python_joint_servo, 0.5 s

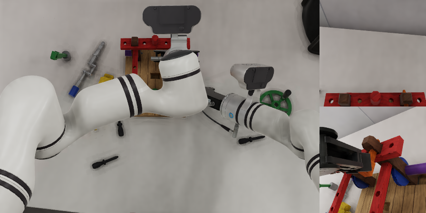R joints 39 115 -119 -28 -52 -37 121, 440 -7 28, 41 72 -55, 34 -69 -64, 0. L joints -79 -114 130 53 144 73 -255, 481 14 125, 49 4 -87, 9 -100 0, 11. Camera 105 10 1018, 27 3 -96, 10 -99 0
right.servo_j([0.674, 2.004, -2.072, -0.496, -0.899, -0.641, 2.106])
right.gripper.move(0.000)
left.servo_j([-1.381, -1.996, 2.262, 0.920, 2.507, 1.282, -4.447])
left.gripper.move(0.011)

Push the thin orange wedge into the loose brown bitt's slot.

right.servo_j([0.675, 2.006, -2.079, -0.492, -0.905, -0.636, 2.107])
left.servo_j([-1.433, -1.986, 2.287, 0.816, 2.426, 1.220, -4.405])
left.gripper.move(0.000)
